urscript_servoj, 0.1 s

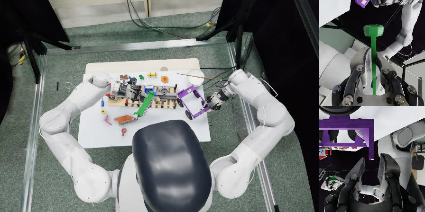R joints 27 -46 -71 -75 94 49 70, 369 -272 130, -34 61 -72, -88 -47 1, 25. L joints 6 -49 20 -74 -92 7 -70, 413 58 244, -26 -93 -25, 45 -34 82, 8. Camera 9 16 1235, 33 -2 -94, -5 -100 0
servoj([0.4714, -0.8096, -1.2390, -1.3037, 1.6440, 0.8495, 1.2211]) # right
rq_move(205) # right
servoj([0.1095, -0.8618, 0.3497, -1.2932, -1.6054, 0.1189, -1.2203]) # left
rq_move(238) # left

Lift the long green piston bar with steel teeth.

servoj([0.4631, -0.8121, -1.2432, -1.3264, 1.6724, 0.8431, 1.1803]) # right
rq_move(206) # right
rq_move(255) # left
